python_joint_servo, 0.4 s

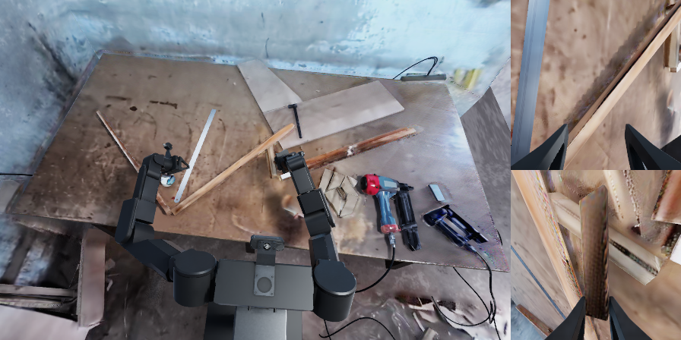R joints -51 4 29 -66 -98 -75 26, 609 -39 120, 43 40 -81, -69 -44 -58, 20. L joints 41 -51 -30 65 93 2 -78, 510 408 151, 30 -56 -78, 4 -81 59, 50. Camera -82 29 1271, 48 3 -88, 9 -100 2
right.servo_j([-0.892, 0.064, 0.498, -1.155, -1.716, -1.308, 0.460])
right.gripper.move(0.020)
left.servo_j([0.721, -0.886, -0.517, 1.142, 1.620, 0.031, -1.355])
left.gripper.move(0.050)

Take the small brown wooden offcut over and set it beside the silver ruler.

right.servo_j([-0.784, 0.129, 0.483, -1.272, -1.847, -0.935, 0.685])
right.gripper.move(0.000)
left.servo_j([0.622, -0.776, -0.409, 1.201, 1.851, 0.122, -1.286])
